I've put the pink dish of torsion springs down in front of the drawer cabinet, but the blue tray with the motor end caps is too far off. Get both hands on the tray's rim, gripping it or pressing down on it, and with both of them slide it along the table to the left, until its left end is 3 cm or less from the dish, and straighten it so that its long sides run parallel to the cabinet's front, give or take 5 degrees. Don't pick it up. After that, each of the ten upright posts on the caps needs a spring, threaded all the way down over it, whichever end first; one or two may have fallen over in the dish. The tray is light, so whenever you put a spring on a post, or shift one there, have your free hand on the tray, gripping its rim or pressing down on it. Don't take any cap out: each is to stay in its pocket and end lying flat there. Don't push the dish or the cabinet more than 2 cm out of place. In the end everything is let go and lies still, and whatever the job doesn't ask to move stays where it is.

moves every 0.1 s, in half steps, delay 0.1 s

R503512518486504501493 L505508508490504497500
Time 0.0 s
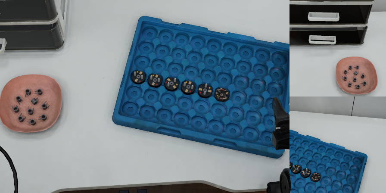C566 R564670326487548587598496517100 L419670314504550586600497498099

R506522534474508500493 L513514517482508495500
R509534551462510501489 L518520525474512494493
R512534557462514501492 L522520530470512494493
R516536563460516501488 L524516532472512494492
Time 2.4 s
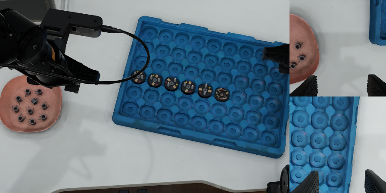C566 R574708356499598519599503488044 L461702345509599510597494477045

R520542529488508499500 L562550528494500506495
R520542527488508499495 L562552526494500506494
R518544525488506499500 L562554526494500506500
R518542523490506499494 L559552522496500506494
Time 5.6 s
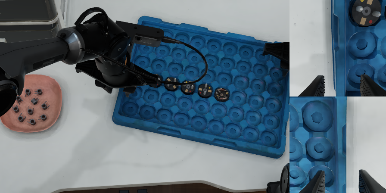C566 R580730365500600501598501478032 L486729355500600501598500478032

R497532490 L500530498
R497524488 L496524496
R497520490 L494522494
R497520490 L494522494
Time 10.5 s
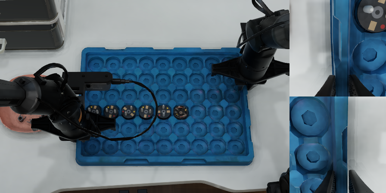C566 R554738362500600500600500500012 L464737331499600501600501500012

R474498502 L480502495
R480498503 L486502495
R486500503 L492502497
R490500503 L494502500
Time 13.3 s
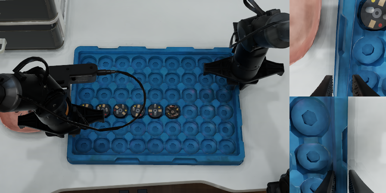C566 R550738362499600500600501499012 L459732332500600501600500507018

L421488545500458500500
L419494543500456500500
L419494541498454500500
L425494537498458500500
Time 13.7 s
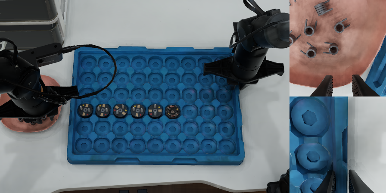C566 R550738362499600500600501499012 L445730340500600501594500533018

L446492528500470500500
L456496525500474500500
L460498521500478500500
L461500519500480500500
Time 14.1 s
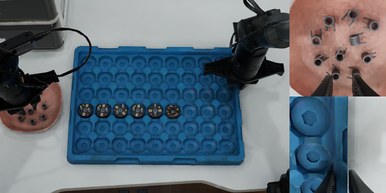C566 R550738362499600500600501499012 L437730345500600501587499549018

L465502516498482502500
L473508508498488502500
L482512505498494502500
L484514503
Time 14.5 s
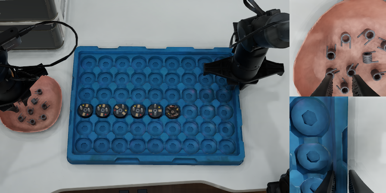C566 R550738362499600500600501499012 L432730347500600501583500556018

L486514503
L486516501
L486516499
L488512497
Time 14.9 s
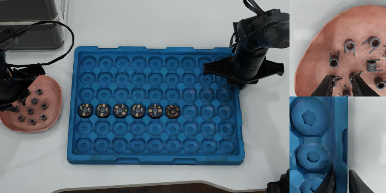C566 R550738362499600500600501499012 L430732348500600501581500558018

L490506495
L492504495
L492504495
L492502497
L494502498
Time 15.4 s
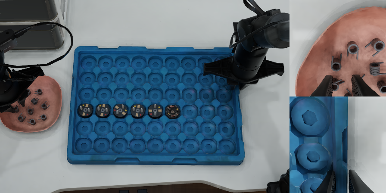C566 R550738362499600500600501499012 L430733348500600501581500558018

L494502496
L496502496
hold
hold
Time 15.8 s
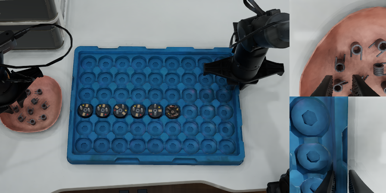C566 R550738362499600500600501499012 L429734347499600500582500557018

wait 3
L498506502
L498512502
L498518504
L498520502
L498514502
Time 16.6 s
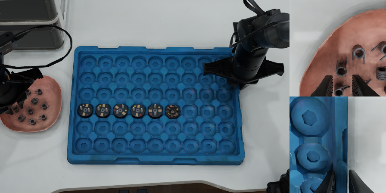C566 R550738362499600500600501499012 L429736347499600500582501557018

L498514502
L500514502
L500512502
L500512500
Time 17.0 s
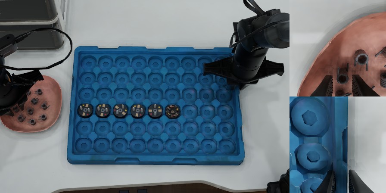C566 R550738362499600500600501499012 L428738347499600500582501557018

L500512500
L500508500
L500504500
hold
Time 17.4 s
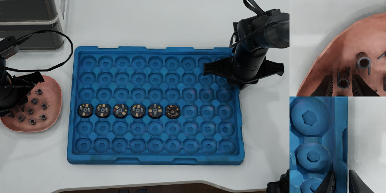C566 R550738362499600500600501499012 L428740347499600500583501556018

hold
hold
hold
hold
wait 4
